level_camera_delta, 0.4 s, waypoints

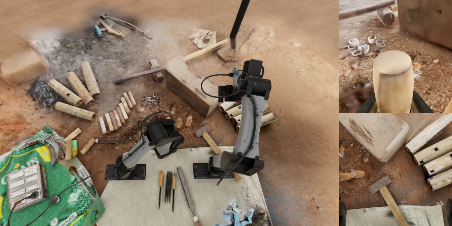R 272 662 430, 1 89 45, 100 0 -2, 98. L -11 988 448, -10 22 97, 99 2 10, 30. Camera 1064, 0 89 46, 100 0 0

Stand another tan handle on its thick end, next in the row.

R500500500500500500500 L504502501498503500523
